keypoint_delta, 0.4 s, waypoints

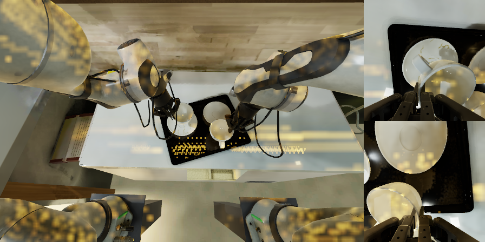R 217 624 260, -22 94 -27, 97 23 2, 8. L -51 605 321, 31 94 -16, 91 -24 35, 6. Camera 709, -1 90 44, 100 1 0

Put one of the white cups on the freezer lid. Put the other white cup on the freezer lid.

R621499490508503501493499501 L348504460494501497504498501
